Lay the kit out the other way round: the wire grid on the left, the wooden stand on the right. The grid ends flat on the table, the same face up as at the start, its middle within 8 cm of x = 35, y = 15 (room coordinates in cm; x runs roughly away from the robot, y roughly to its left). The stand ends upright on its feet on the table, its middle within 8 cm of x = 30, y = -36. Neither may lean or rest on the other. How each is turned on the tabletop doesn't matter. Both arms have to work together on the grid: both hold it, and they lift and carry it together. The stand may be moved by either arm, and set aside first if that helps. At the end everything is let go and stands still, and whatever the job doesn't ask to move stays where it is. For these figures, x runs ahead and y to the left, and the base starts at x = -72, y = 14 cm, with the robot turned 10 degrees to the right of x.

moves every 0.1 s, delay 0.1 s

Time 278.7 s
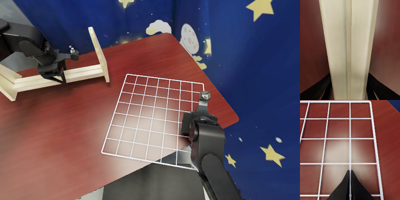C560 R537621300511576564599500484002e566610205 L411612340503600501524500403052e382542275

L543500515500504499490
L543501515500505499490
L543501515500505499490
L542501515500503499490
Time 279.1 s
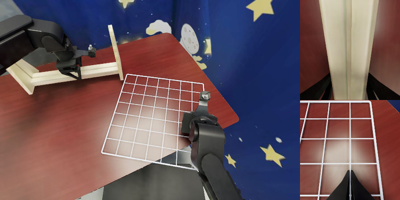C560 R537621300511576564599500484002e566610205 L426612345503600501519500402052e389544283

L540501514500503499490
L539501514500504500490e526496524
L540501515500503500490e528494524
L539500515500504501490
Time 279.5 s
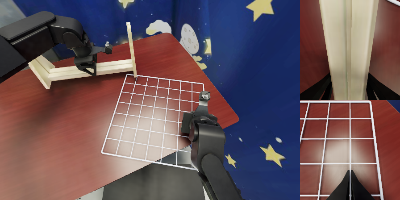C560 R537621300511576564599500484002e566610205 L440612350503600501515501401052e398544290

L541501513499503499490
L540501513499503499490
L540501514500503500490
L539500515500503500490
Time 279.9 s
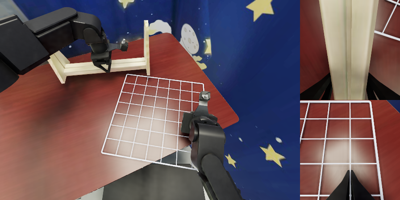C560 R537621300511576564599500484002e566610205 L455612355504600500511500401052e409543298

L539501513500503500490
L539501514500503500490e537493518
L539501513500503501490e540491518
L537500514500503502490
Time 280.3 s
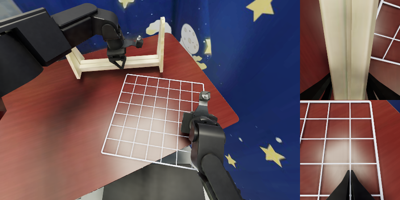C560 R537621300511576564599500484002e566610205 L470612361504600500507500400052e422542304

L525500508
L519506507
L516510507500501501490
L520510507
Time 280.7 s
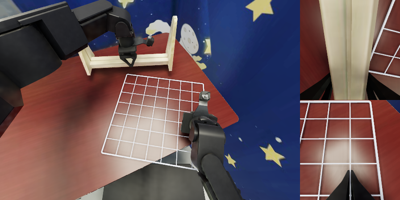C560 R537621300511576564599500484002e566610205 L476614363504600500506500400052e431541308

L523506505
L515503503
L505505503
L502508502
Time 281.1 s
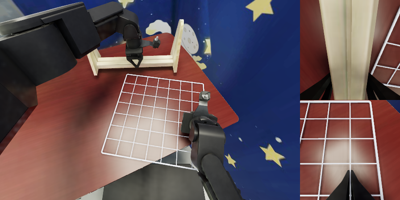C560 R537621300511576564599500484002e566610205 L481616365505600501505500400052e438541309

L503509500
L507509498
L508510498
L507512497
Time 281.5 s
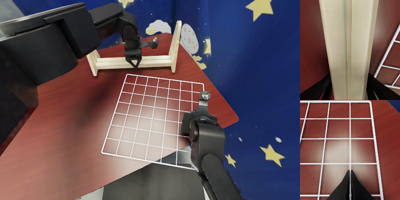C560 R537621300511576564599500484002e566610205 L481618366505600501505501400052e439541309

L506512496
L506509496
L506506497
L506505497
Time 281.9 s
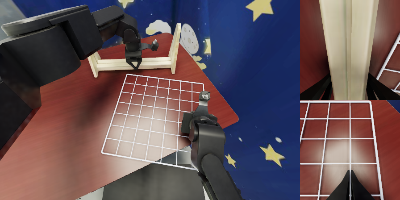C560 R537621300511576564599500484002e566610205 L480620365504600501505501400052e441542309

L507504497
L507504497
L507504497
L505504497
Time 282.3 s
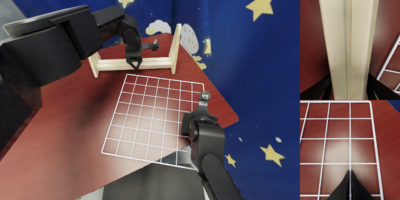C560 R537621300511576564599500484002e566610205 L482620365504600501505501400052e441542309

L502503498
hold
hold
hold
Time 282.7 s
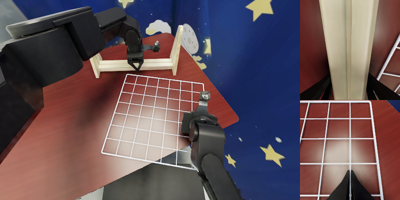C560 R537621300511576564599500484002e566610205 L482621365504600500504500400052e442542309

L500500500500501500521
L500500500500501500521
L500500500500500500519
L500500500
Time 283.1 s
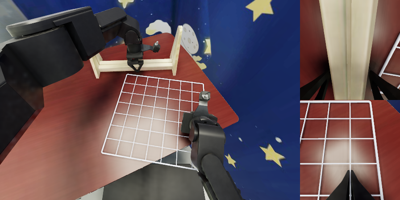C560 R537621300511576564599500484002e566610205 L482621365504600500504500400071e442542309

hold
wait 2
L500488500
L500475500
L498467495502496497500
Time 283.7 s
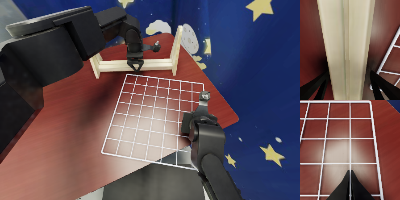C560 R537621300511576564599500484002e566610205 L483615364503600499506499400071e436542308

L492465489503489495500
L488481478503488493492
L494498470502488493492
L497506464501488493490
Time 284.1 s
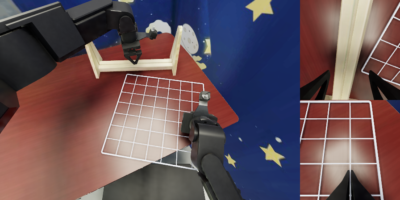C560 R537621300511576564599500484002e566610205 L478608359508600505526503404063e422543304

L498502466502487492495e461510479
L494498469503486493493e463504480
L490499470503487497495
L496501467502487495493
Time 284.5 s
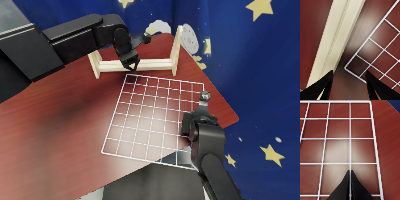C560 R537621300511576564599500484002e566610205 L477608348515598513552503414052e407550295

L497503465502487494500
L496500468503486494494
L496498469504486494500e479507481
L499499468504486495495e483506484
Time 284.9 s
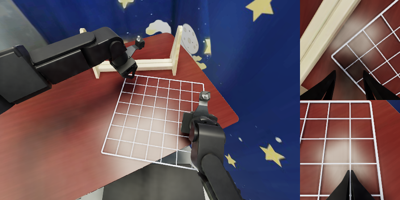C560 R537621300511576564599500484002e566610205 L475608338518596523572503430045e400555287

L498501466504487497500
L502503465504487496500
L503504464503486496500
L503501466504486496495
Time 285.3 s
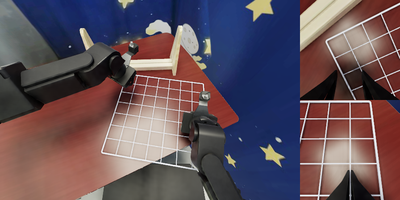C560 R537621300511576564599500484002e566610205 L475608329516593533585504448042e398560283

L504502466504487496495
L506504464503487496495e506513497
L508504465503487495500e511510502
L511504466504489496500
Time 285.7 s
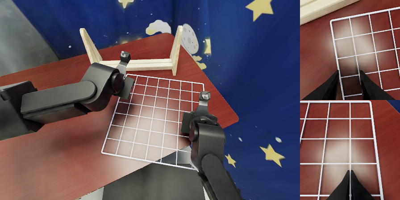C560 R537621300511576564599500484002e566610205 L473609319510589544596503472035e400566280

L510507467503489496500
L509519473499494497500
L507523483
L501522491499498500500
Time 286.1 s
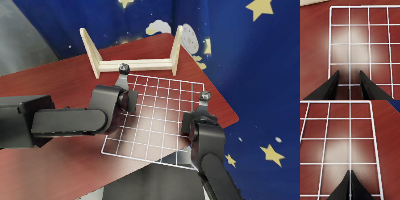C560 R537621300511576564599500484002e566610205 L476614310508587548598500482035e405572280

L499517495499497500500
L500513498
L499511500
L498511499e499513486
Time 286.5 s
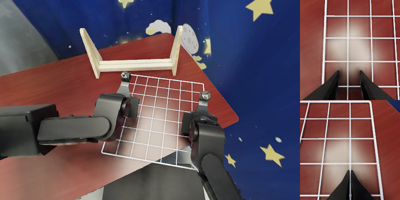C560 R537621300511576564599500484002e566610205 L477617309508587549599500483035e405576277

L498511498e499513486
L499511498
L500510499
L500508499
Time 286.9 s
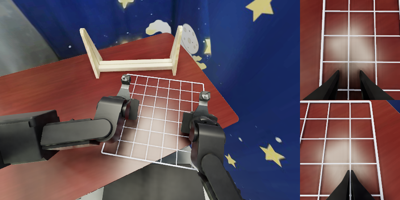C560 R537621300511576564599500484002e566610205 L476621309508587549599501484035e405579273

L499506498
L499504498
L499504498
L499504498
L499504498
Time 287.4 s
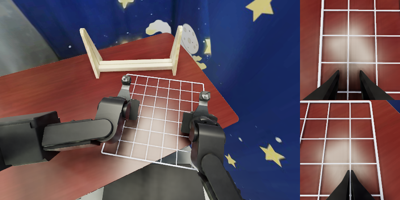C560 R537621300511576564599500484002e566610205 L476621309508587549599500484035e405579273

L499504498
L499504498
L499504498
L499504498499500500465
L499504498499500500465
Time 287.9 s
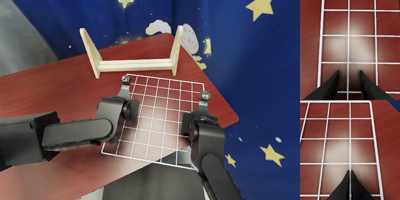C560 R537621300511576564599500484003e566610205 L476621310508587549599500484020e405579273

L498501497499500500480
L499501496
L499500497
L498501497
R500490500 L499490497
R500480499 L498479497
